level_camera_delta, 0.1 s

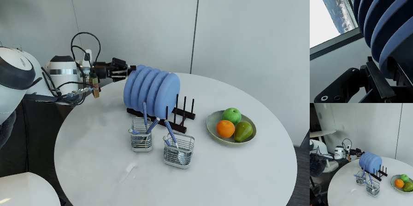R -95 486 885, 98 9 16, -14 92 38, 29. Camera 710, 0 60 80, 100 0 0

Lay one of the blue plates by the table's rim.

R500499503500499499471
